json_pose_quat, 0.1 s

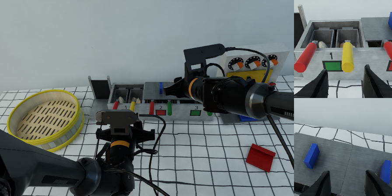R 478 -70 149, 81 16 -57, 20 -98 1, 33. L 387 87 110, 95 -6 -29, -7 -100 -1, 32. Camera 5 20 564, 71 3 -70, -1 -100 -5
{"right": {"position": [0.478, -0.070, 0.149], "rotation": [0.045, -0.880, -0.092, -0.463], "gripper": 0.033}, "left": {"position": [0.387, 0.087, 0.110], "rotation": [0.017, 0.804, -0.029, 0.594], "gripper": 0.032}}

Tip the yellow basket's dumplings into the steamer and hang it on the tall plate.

{"right": {"rotation": [0.044, -0.880, -0.092, -0.463], "gripper": 0.032}, "left": {"position": [0.402, 0.084, 0.106], "rotation": [0.017, 0.802, -0.029, 0.596]}}
